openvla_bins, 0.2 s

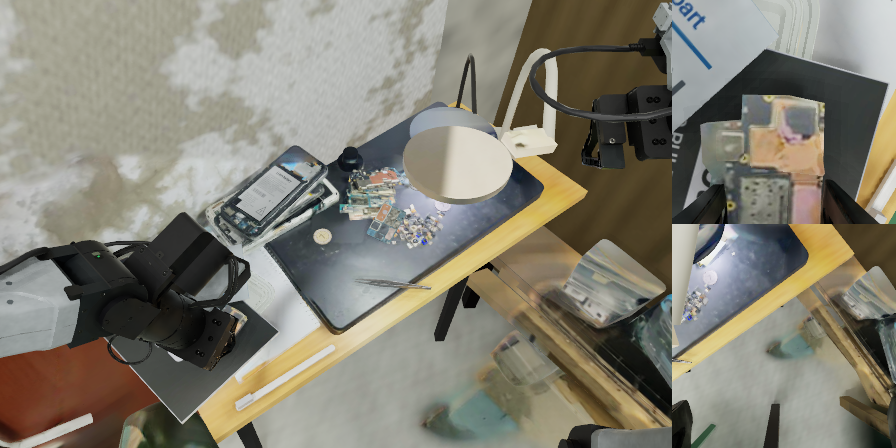R 313 -74 512, 0 17 98, 100 -2 1, 98. L -162 147 650, 17 37 91, 89 35 -31, 47. Camera 658, 0 -62 -78

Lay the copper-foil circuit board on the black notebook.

128 128 128 128 128 128 255 128 128 128 128 128 128 4
